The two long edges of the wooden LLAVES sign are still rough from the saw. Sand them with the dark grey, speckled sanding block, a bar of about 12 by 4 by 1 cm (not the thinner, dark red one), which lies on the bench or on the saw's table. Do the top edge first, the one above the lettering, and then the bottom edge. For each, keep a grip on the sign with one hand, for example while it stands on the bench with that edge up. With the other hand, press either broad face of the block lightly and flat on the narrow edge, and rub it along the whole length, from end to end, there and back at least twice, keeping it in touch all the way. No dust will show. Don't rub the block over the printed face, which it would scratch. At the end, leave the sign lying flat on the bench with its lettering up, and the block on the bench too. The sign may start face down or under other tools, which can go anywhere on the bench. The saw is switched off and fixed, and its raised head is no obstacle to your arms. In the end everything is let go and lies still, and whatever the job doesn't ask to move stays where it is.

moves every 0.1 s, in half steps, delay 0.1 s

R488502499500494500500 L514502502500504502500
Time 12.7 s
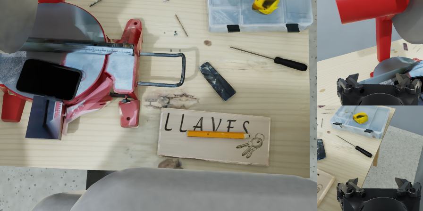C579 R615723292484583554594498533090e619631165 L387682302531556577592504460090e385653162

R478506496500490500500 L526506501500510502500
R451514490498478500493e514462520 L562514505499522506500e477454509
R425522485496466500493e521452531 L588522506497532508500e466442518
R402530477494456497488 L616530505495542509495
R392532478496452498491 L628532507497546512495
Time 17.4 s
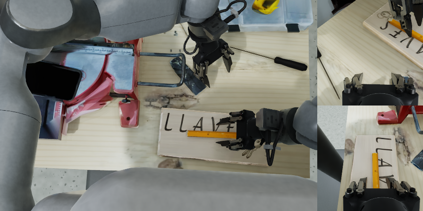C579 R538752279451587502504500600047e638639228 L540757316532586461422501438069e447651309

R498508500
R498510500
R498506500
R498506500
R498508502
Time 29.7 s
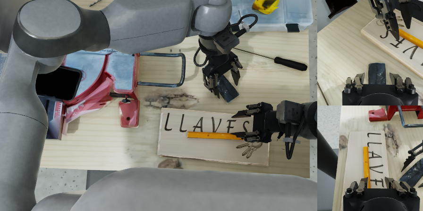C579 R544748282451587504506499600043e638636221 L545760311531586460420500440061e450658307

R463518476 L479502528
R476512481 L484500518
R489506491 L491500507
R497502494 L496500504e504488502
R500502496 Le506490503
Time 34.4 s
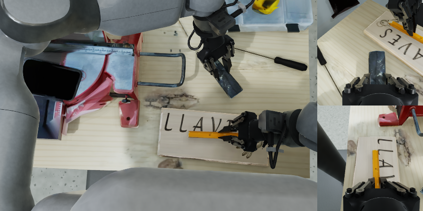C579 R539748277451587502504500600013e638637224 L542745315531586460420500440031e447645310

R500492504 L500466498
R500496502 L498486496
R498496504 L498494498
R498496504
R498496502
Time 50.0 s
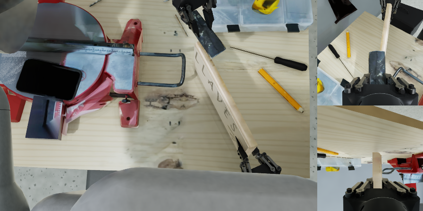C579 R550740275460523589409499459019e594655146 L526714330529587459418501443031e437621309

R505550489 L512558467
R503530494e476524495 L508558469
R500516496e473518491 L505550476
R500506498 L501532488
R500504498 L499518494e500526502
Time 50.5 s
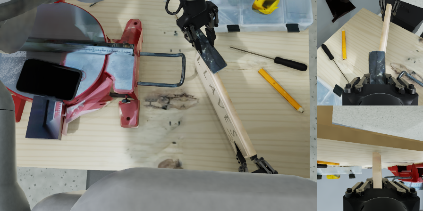C579 R550747274460523589409499459019e590661146 L528726324529586459417501444031e438626310

R500504498 L500506500e498520502
R500504496e489502495
R500504496e489502495
R502504498
hold
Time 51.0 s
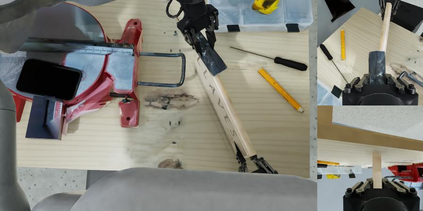C579 R550747274460523589409499459019e589662146 L529726324529586459417501444031e438628310

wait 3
L498502502
L498508502
L498512500
L498512500
L500510500
L500510500e500516500
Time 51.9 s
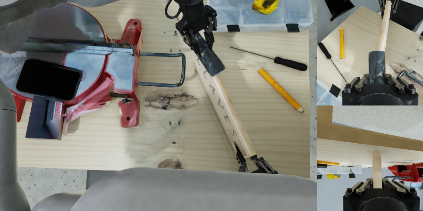C579 R550747274460523589409499459019e589662146 L528728324529587459417500444031e438629310

L500510500e500516500
L500508500
L500508500
L500506500
L500506500
L500506500
L505506489
L509506477
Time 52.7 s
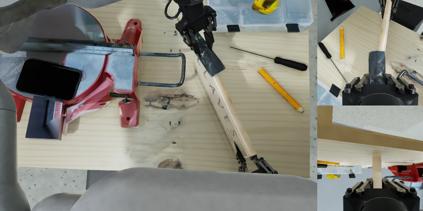C579 R550747274460523589409499459019e589662146 L528729324529587459418501443031e437631310

L514504467
L512504463
L512504463e498514500
L512504463e496518500
L512506461
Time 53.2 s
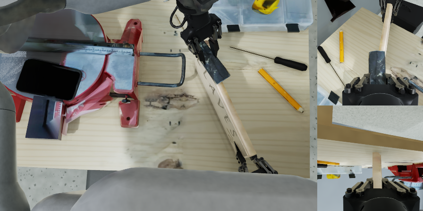C579 R550747274460523589409499459019e589662146 L531729318529587460418501443031e437631310

L512506463
L512506465
L512506463
L512506463
L510504463e500518500
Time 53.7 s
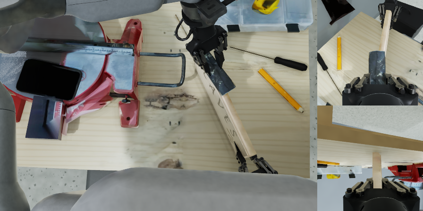C579 R550747274460523589409499459019e589662146 L534729312529587460418501443031e436632310

L510502463e500522500
L512502461
L512504463
L514504467
L512504465
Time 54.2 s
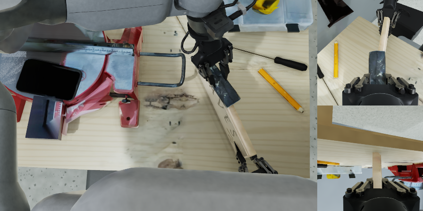C579 R550747274460523589409499459019e589662146 L537729305529587459418501443031e436635310

L512502465
L512504463e506518501
L514502463e506520501
L514502463
L512506465
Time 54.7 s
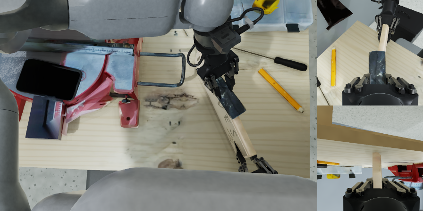C579 R551747274460523589409499459019e589662146 L540729297529587459418501443031e437637310

L514508467
L512510467
L512510463
L510510461
L511506457
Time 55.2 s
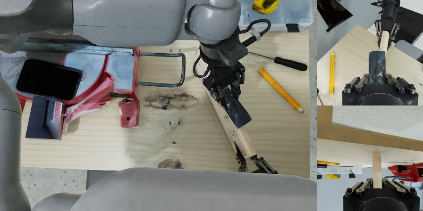C579 R551747274460523589409499459019e589662146 L544729292529587460418501443031e439637310

L511504457
L511504459
L510508463
L510510465
L510510463
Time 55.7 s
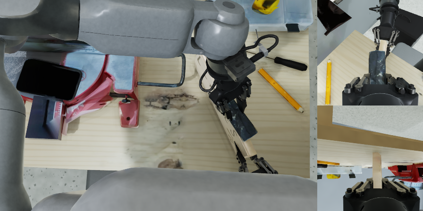C579 R551747274460523589409499459019e589662146 L546729285529587459418501443031e441638310

L513512455e518518500
L514510449
L509508457e518510500
L511506453
L509506459
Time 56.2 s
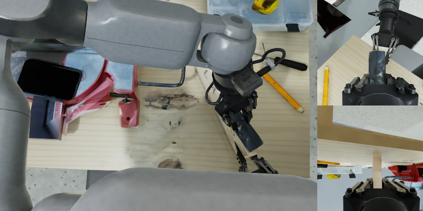C579 R551747274460523589409499459019e589662146 L550729278529587460418501443031e444640310

L510504463
L510504461
L510504463
L510504465
L510504465e522492501
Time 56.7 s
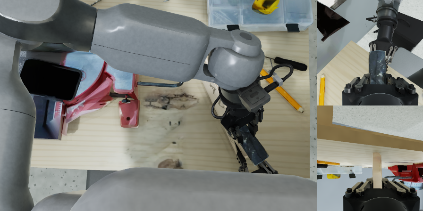C579 R551747274460523589409499459019e589662146 L553730271529587460418501443031e447641310

L510502463e522490501
L505502472
L496504496
L490504515
L485504524
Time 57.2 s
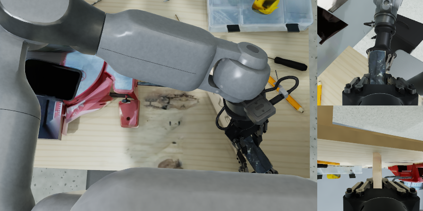C579 R551747274460523589409499459019e589662146 L554730267529586458417501444031e449640310

L484508530
L486508533
L484510534
L484510536
L484510536
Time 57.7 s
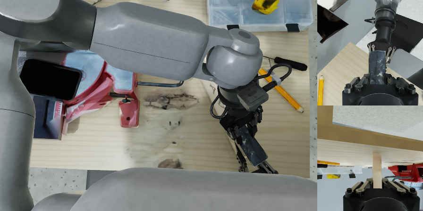C579 R551747274460523589409499459019e589662146 L551730273529586457417501444031e446639310

L482508538
L482508538
L482510538
L482510536
L482510538
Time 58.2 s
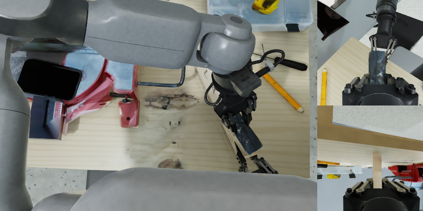C579 R551747274460523589409499459019e589662146 L548730279529586458417501444031e443638310

L482508538
L482508538
L482508536e488508499
L482508536e488510499
L484508534
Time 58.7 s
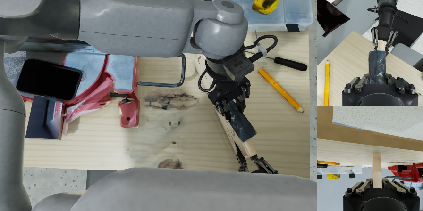C579 R551747274460523589409499459019e589662146 L545730287529586458417501444031e440638310

L484508536
L482508536
L482508536
L482508536
L482508536
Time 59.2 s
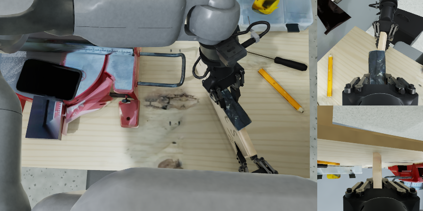C579 R551747274460523589409499459019e589662146 L542730293529586458417501444031e438638310

L482508534
L482508534
L480508536
L480508536
L480510536
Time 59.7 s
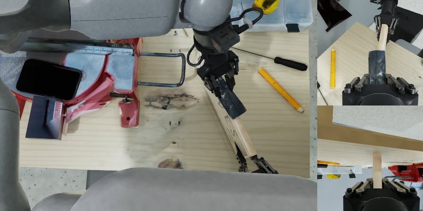C579 R551747274460523589409499459019e589662146 L539730300529586458417501444031e437638310

L482510536
L480510536
L480510536
L480508536
L480510538
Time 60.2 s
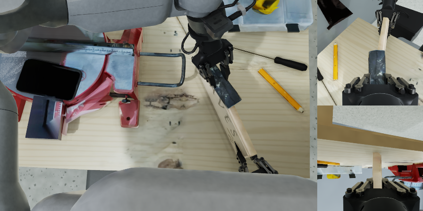C579 R551747274460523589409499459019e589662146 L536730307529586458417501444031e436638310

L480510538
L478510536
L478510536
L478510536
L478510536
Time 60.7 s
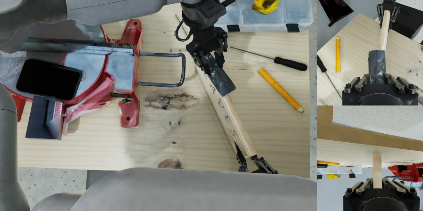C579 R551747274460523589409499459019e589662146 L533730314530586458417501444031e435638310

L478510536
L480510534
L480508532e508490501
L480508532e508490501
L480508534
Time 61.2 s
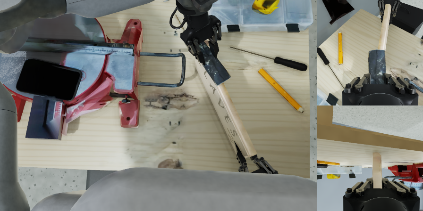C579 R551747274460523589409499459019e589662146 L530730321529586458417501444031e435637310

L483508528
L493508505
L502508484
L507508473
L510506465
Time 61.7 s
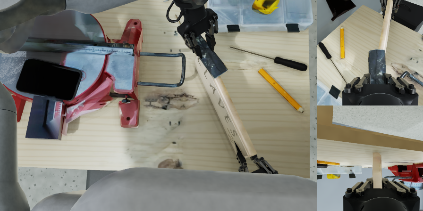C579 R551747274460523589409499459019e589662146 L530730322530587460418501443031e436636310

L510506463
L510506463
L510506465
L510506465
L513504459
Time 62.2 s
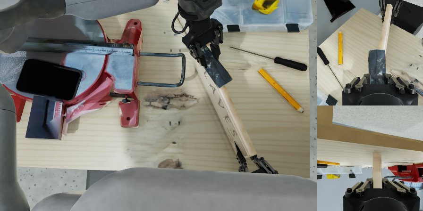C579 R551747274460523589409500459019e589662146 L532730317529587461418501442031e435636310

L515504453
L512504461
L512506465
L512506463
L512508463
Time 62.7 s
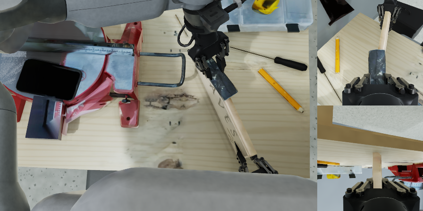C579 R551747274460523589409500459019e589662146 L535730309529587460418501443031e436635310

L512508463
L510508463
L510504461
L510504461
L512506461e506518501
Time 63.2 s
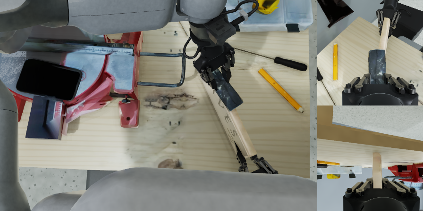C579 R551747274460523589409500459019e589662146 L538730302529587460418501443031e437636310

L512506463e506520501
L512506463
L510506463
L512510463
L510510463
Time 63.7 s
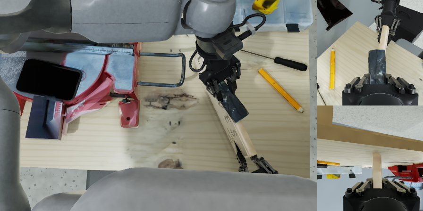C579 R551747274460523589409500459019e589662146 L542730296529587460418501443031e438638310

L510510463
L510506461
L511504459
L509504459
L510502461
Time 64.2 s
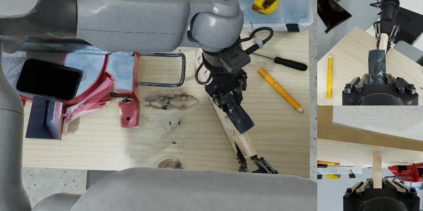C579 R551747274460523589409500459019e589662146 L545731289529587460418501443031e440639310

L510502463
L512504463
L512504465
L512506463
L510506463
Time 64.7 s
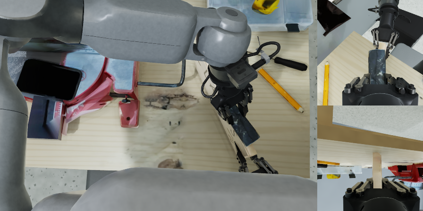C579 R551747274460523589409500459019e589662146 L548731282529587460418501443031e443640310

L510502463
L510502463
L510506463
L512506465
L512506463
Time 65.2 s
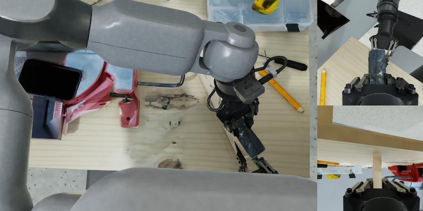C579 R551747274460523589409500459019e589662146 L551731275529587460418501443031e446641310

L510504465
L508504465
L508504465
L510504463e522494499
L508504469e518504498
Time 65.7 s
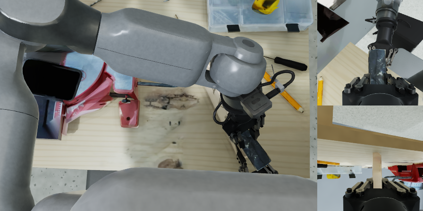C579 R551747274460523589409500459019e589662146 L554731267529586459418501443031e448642310

L496504496
L488504513
L485504524
L484506530
L486506533
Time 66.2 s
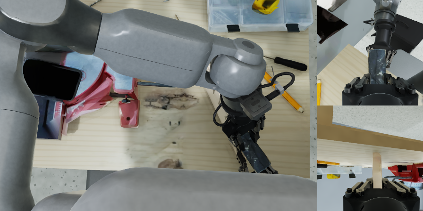C579 R551747274460523589409500459019e589662146 L553731269529586458417501444031e448642310

L484506534e492484501
L484506534e492484501
L484506534
L484508532
L484508534
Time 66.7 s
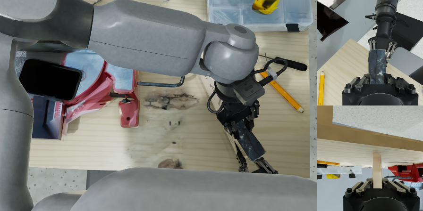C579 R551747274460523589409500459019e589662146 L550731276529586458417501444031e445639310

L484508536
L482508538
L482510536
L482510536
L482510536
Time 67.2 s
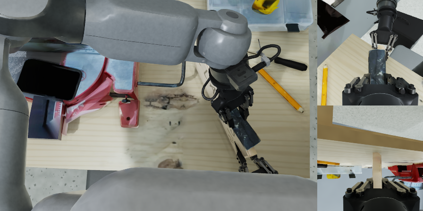C579 R551747274460523589409500459019e589662146 L547731282529586458417501444031e442639310

L482508538
L480510538e488508499
L480508538e488508499
L484506534
L484508534
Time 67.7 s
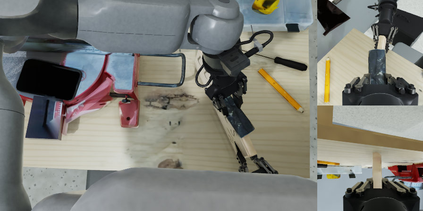C579 R551747274460523589409500459019e589662146 L544731289529586458417501444031e440639310

L482508536
L482506536
L482506536
L482508534
L482508534
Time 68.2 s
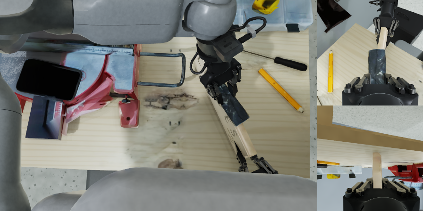C579 R551747274460523589409500459019e589662146 L541731296529586458417501444031e438638310

L482508534
L482508536
L482508536
L480508536
L480508536
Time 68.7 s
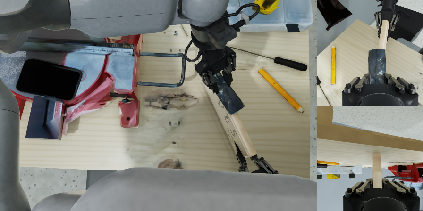C579 R551747274460523589409500459019e589662146 L538731303529586458417501444031e437638310

L480508536
L482510534
L480510534
L480508536
L478508536
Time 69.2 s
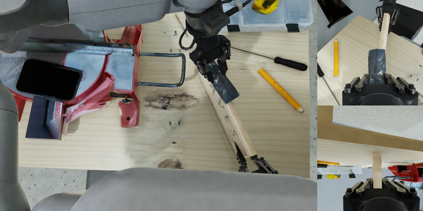C579 R551747274460523589409500459019e589662146 L535731310529586458417501444031e436638310

L480508536
L480508536
L480508536
L480508534
L480508532
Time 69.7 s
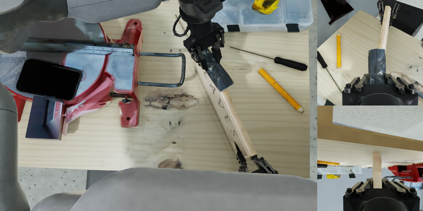C579 R551747274460523589409500459019e589662146 L532731317529586458417501444031e436638310

L480508532
L480508532
L482508530e510490501
L485508526e512490501
L488488521
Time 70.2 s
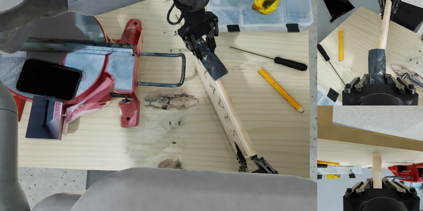C579 R551747274460523589409500459019e589662146 L529731323529586458417501444031e436636310

L488468515
L490444517
L493432523
L490436531
L488446535
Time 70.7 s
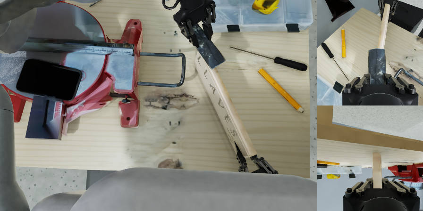C579 R551747274460523589409500459019e589662146 L526719328528587459417500444031e435631310

L493470523e506476499
L499492510e508484501
L500506500
L502506498
L500500500
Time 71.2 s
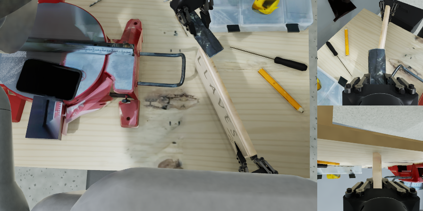C579 R551747274460523589409500459019e589662146 L524716332528587459418500443031e435628310

hold
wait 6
L505510493
L510520485
L513538471
L516552464
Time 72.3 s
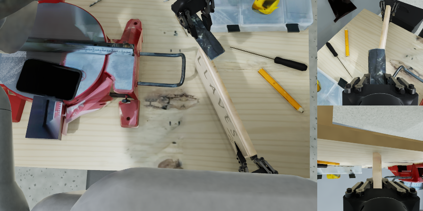C579 R551747274460523589409500459019e589662146 L526720330529587460418501443031e435629310

L512550465
L509544475
L505528489
L503518492
L500508498
